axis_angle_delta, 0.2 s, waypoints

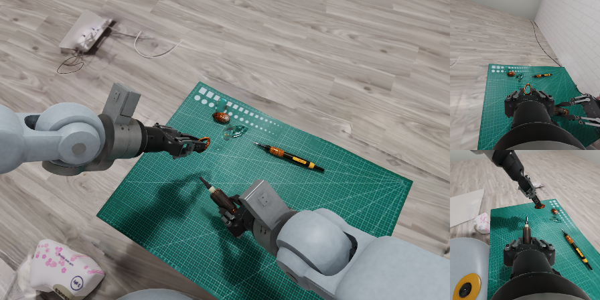R 463 67 92, 20 54 -82, 94 -35 0, 29. L 562 175 119, 52 -42 -74, -29 -91 31, 25. Camera 306 -11 762, 37 18 -91, 41 -91 -1

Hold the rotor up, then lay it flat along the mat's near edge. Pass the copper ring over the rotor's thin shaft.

right position: 0.3 0.6 0.1; rotation: 0.66 -0.22 0.72 7.0; gripper: 0.0
left position: -1.9 1.3 1.6; rotation: -1.00 -0.05 -0.05 9.3; gripper: 0.0
